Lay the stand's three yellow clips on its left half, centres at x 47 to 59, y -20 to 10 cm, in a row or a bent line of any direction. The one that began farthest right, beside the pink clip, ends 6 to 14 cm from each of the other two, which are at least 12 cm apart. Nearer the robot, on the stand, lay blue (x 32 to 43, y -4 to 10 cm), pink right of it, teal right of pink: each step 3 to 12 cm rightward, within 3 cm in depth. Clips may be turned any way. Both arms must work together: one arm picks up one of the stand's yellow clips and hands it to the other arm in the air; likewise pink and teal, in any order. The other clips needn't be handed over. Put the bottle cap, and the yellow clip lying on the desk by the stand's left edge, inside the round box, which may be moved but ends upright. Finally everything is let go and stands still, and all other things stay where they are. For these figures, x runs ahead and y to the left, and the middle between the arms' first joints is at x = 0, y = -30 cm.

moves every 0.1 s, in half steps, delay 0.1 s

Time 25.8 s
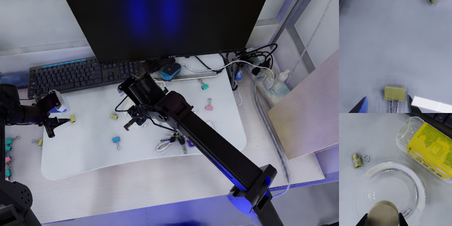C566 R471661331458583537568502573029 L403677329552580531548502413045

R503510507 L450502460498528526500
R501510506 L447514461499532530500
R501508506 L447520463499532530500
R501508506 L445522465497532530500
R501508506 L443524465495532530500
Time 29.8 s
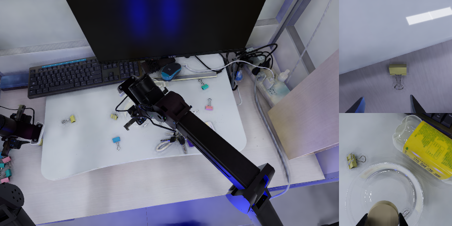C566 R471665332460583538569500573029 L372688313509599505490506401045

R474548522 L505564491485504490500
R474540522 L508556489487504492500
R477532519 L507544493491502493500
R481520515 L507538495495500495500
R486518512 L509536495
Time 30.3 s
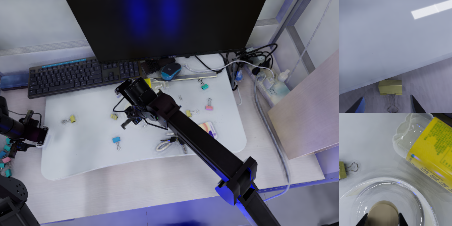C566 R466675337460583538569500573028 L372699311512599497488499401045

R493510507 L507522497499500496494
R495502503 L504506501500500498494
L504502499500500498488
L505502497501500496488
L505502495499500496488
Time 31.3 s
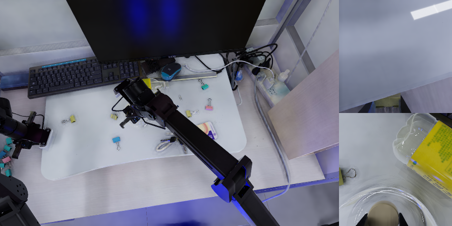C566 R465676338459583538569500573028 L372701312512599498488500401024

R500500498500500500514 L507506493497500495494
R500500498500500500506 L507506493497500495504
L505506495
R498494502 L505506495
R500494502 L507506495
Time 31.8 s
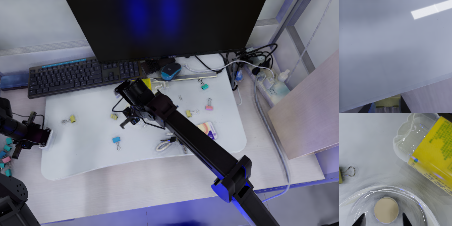C566 R465677337460583538569500573034 L372701312512599498488500401024

R500494500 L507506495
L507506495
R509474491 L505506495
R519454483 L505506495
R526438478 L505494493499500496500
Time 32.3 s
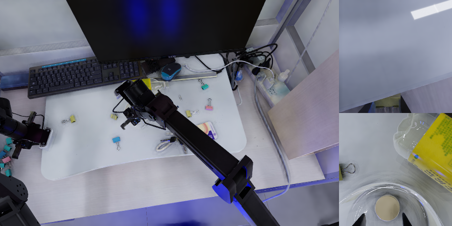C566 R466674336460584538569500573034 L372701312512599498488500401024

R526440476 L503484492500500498500
R524454477 L503478492
R519466483 L501478492
R512482490 L501476492502500498500
R505492495 L503474494
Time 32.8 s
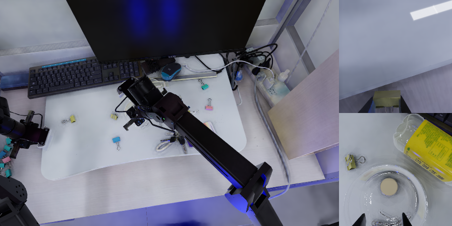C566 R471664332459583538569500573034 L372698311511599499488500401024

R502496498 L503474496
R502496498 L503480496500500498500
R502496500 L503482494501500496500
L503482494502500498500
L503480494
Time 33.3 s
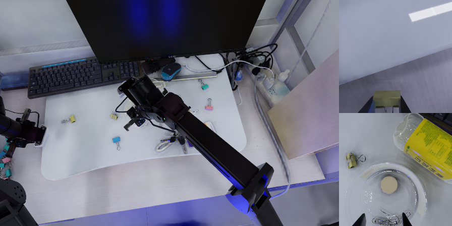C566 R471664332459583538569500573034 L371693312510599501488502401024

L505482497
L505490497
L505496495
L505500495
L505502495
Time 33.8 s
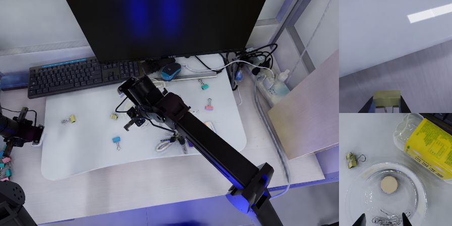C566 R471665332459583538569500573034 L371691312509600503488504401024

L505502495
L505502495
L505502497
L504502499
L504502499
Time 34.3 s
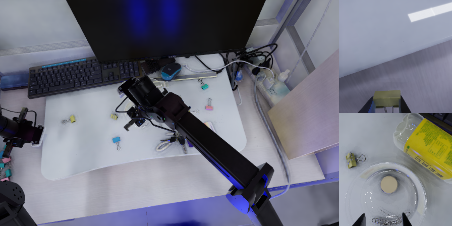C566 R471664332459583538569500573034 L371691311510599502488503401024

L504502499
hold
hold
hold
hold
hold
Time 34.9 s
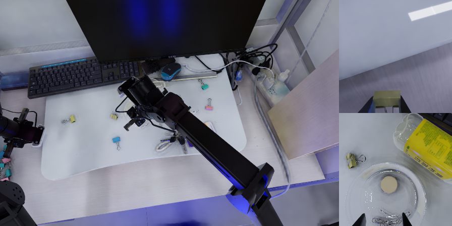C566 R471664332459583538569500573034 L372691311511599501488503401024

hold
hold
R512500500500492498511 L504484503504496499500
R524500502501484496511 L510468504504490499500
R542500506501474492507 L523448508507478497500
R551504508502466490500 L535436507509472495500
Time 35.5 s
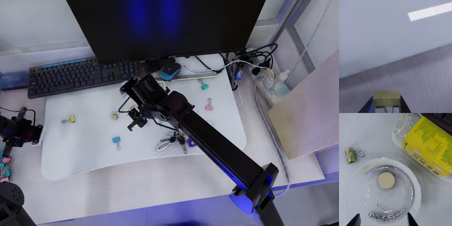C566 R475663332459584536564498577045 L373686311512599505494506400024

R538506502501472492500 L531454507507478497500
R533508499499472494500 L539460508505476495500
R535510497499468492500 L549462510501470492500
R539510498499470492500 L549458510502472490500
R544512501499470492500 L559462513502472490500
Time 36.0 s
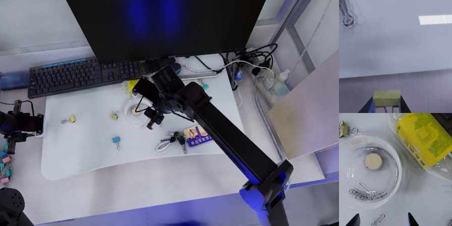C566 R486664334458586528546494588045 L383675314513598512513511401024

R541512498499466492500 L567470512502468490500
R537514496499468492500 L563474512502468490500
R539514498499470492500 L566480518502470490500
R539514496499468494500 L570488521499470492500
R541516496497468493500 L572492519497468491500
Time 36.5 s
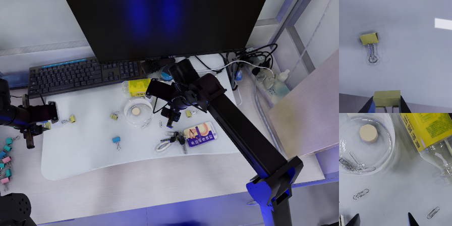C566 R496666335458589520526491596045 L398669317517597515535508407024

R539518498497468493500 L576490520499468492500
R537520498497468493500 L576490520501468492500
R537528496497468491500 L576490522503468492500
R523522495497478495500 L548494518503478494500
R523520495497478495500 L548494518503478494500
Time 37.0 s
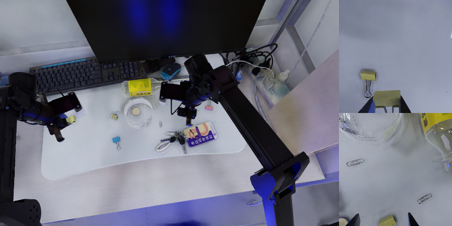C566 R506667336460591513506489599045 L416667321519596519553506416024

R527524496497474495500 L556494519503474496500
R537530496495470493500 L574490522505470495500
R525524496495480495500 L550492516505480497500
R521522495494480497500 L542492517502476498500
R523524495495476495500 L550492520502472498500
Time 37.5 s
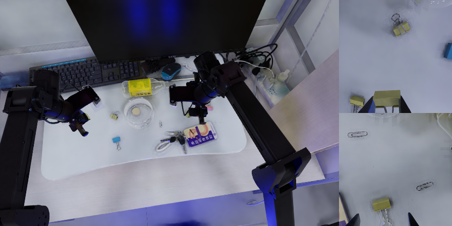C566 R512670337463593507490488599045 L427666323519595523567504426024

R533530497495472495500 L571490523505470497500
R523524493494482497500 L550494518505480497500
R511518492494486499500 L542492519505476497500
R505516493494488499500 L550490520505472497500
R509518493494488499500 L571488525505470497500
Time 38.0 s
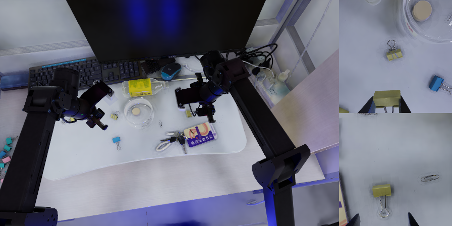C566 R517672338466594502477489597045 L441664326517595528579503439024

R507518493494492499500 L552494520505480497500
R503514492494494501500 L544500519502476498500
R499514492494496501500 L547500521502472498500
R497514491494498501500 L559498521503472496500
R497514491494498501500 L546500515503480496500
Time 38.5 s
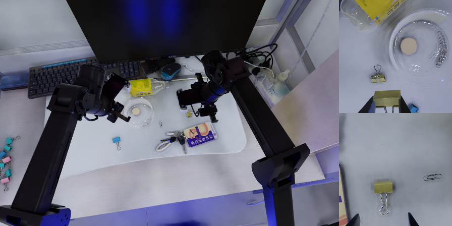C566 R519673338466594501474489596045 L457661330516593533588501453024

R497512493 L532504515502480498500
R497510493 L526508516502482500500
R497510493 L526510514502484500500
R497510493 L526508512502488500500
R497510493 L518504515502488500500
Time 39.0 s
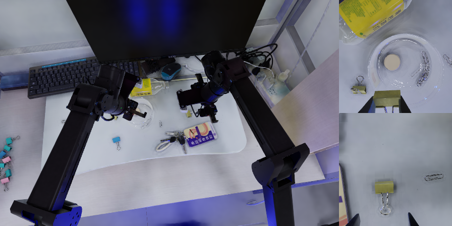C566 R519673337466594501474490596045 L464662331515593534593499463024

R497510493 L510504514502490500500
R497510493 L509508507502492502500
R497510493 L511508508502492502500
R497510493 L515510510502492500500
R497510493 L512508512502492500500
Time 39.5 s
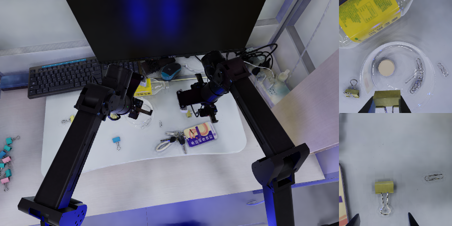C566 R519673337466594501474490596045 L467662332514593535594499467024

R497510493 L506506511504494503500
R497510495 L503504509
R497508495 L501504508
R497508493 L498502510
R497508493 L499502508
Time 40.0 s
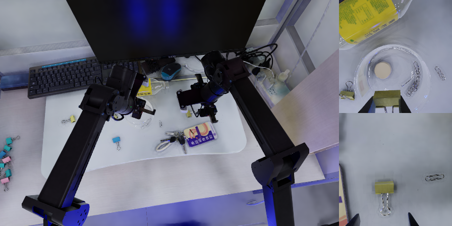C566 R519674337466594501474490596045 L468663332513593535595499469024

R497508495 L499500508
R497506495 L499502508
R497506495 L499500508
R497506493 L499500508
R497506493 L499500508
R497506493 L499500508
R497506495 L499500508
R497508493 L499500508
R499506496 L499500508
R498506498 L499500508
R498502498 L499500508
R498504498 L501502506
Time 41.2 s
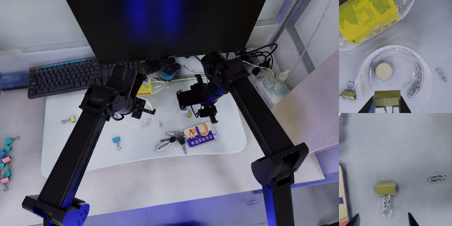C566 R518674337466594500473491596045 L468663333512592537595500469024

R498504498 L500502502
R498504498 L500502502
R498504498
R498504498
R498504498 L500504500
R498504498 L500504500
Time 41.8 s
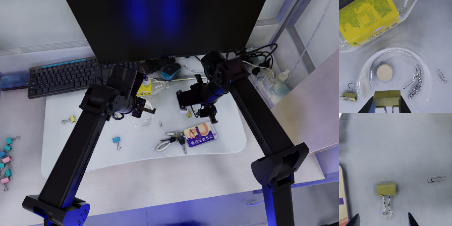C566 R518674337466594499473491596045 L468663333512592537595500470024

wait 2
L500504500
R492520499 L506520503494500501500
R484538500496498499500 L511536508491502503500
R480544501 L511558508487502504500
R478542501498498498500 L510566512487502504500
R481536503 L506558513491500503500
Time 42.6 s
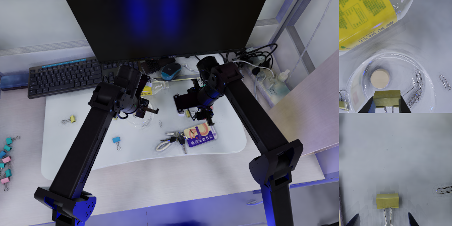C566 R515682336466594496471494596045 L470672336510594532595500469024

R487532504 L504550511
R493520503502502500494 L504534511496500499500
R499508504502502500494 L504528511496500501500
R499502506502502498488 L502518502
R501502506504500499488 L499506496
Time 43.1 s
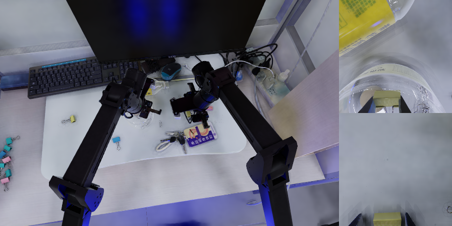C566 R514686336466594496471494596036 L471681338509596528595500469024

R501502504502502498488 L499500496498500500514
R501502504502500498488 L500500498500500500505
R503502507502500498488
R503502505502500498488
R502502502500502498494 L500492500
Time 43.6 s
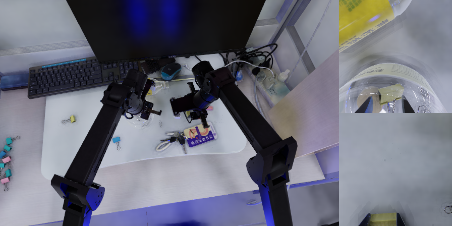C566 R513686336466594496472494596024 L471682338509596527595500469029

R502502502500502498494 L500492498
R502500502503500496494 L500494498
R506484503502500498504 L499478494502500498500
R509466505504500499500 L496460489507500497500
R512446504506500501500 L493432483511500496500
